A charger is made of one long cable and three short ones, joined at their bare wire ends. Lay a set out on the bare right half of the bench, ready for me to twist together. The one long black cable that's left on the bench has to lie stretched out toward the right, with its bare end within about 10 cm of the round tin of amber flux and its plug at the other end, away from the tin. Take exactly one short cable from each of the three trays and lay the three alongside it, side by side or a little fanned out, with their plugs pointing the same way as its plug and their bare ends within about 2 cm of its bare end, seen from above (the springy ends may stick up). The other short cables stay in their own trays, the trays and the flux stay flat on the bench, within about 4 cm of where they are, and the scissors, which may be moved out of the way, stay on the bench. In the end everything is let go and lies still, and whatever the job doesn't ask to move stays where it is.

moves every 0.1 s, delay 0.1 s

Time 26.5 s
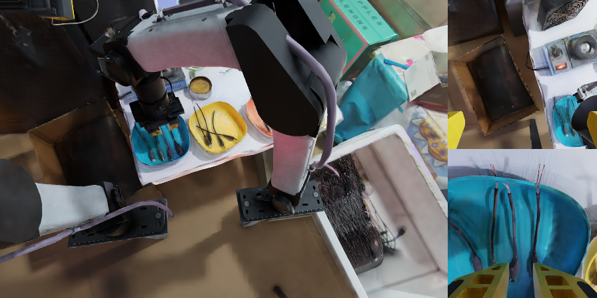C566 R472625316502600498590499543018 L429562330493588546599500515094

hold
R499508499
R498516498500498500500
R498520498
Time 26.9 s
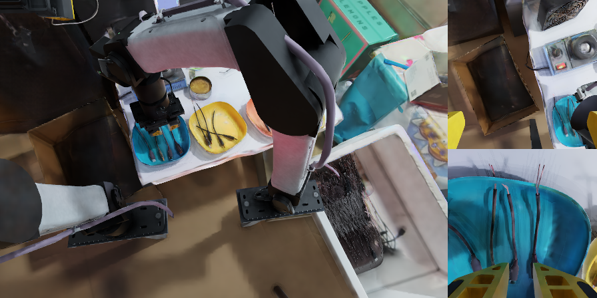C566 R472627316502600499590499543018 L429562330493588546599500515094

R499517498499497499500
R498513499
R498508500
R498506499
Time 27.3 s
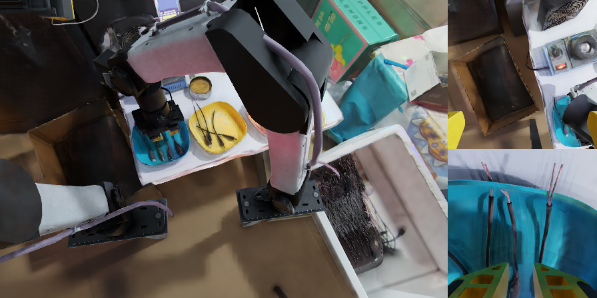C566 R472632316503600498590498544018 L429562330493588546599500515094

R498506499
R497508499
R498509499
R498509499
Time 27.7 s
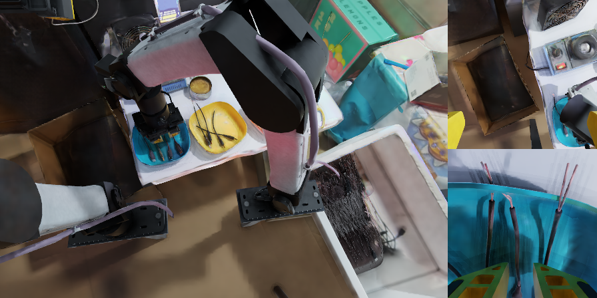C566 R471635315503600498590498544018 L429562330493588546599500515094

R499506500
R499503500
R499503499
R499503500
R499503500
R499503500
R499503500
R499503499
R499503499
R499503500500498501482
